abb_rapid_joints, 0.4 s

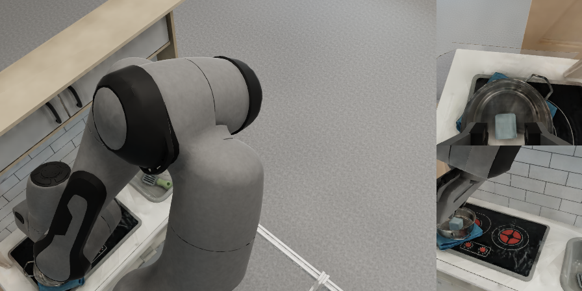R joints -67 32 59 -159 -32 170 -30, 367 89 139, 0 38 -93, 100 7 3, 31. Camera -82 38 1052, 34 -39 -86, -76 -65 0
MoveAbsJ [-67.3,31.6,58.8,-158.8,-31.5,170.3,-29.7], vmax, fine, tool0;
g_MoveTo 30.6;

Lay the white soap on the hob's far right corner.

MoveAbsJ [-67.1,31.1,58.7,-158.9,-31.0,170.4,-30.0], vmax, fine, tool0;
g_MoveTo 32.3;
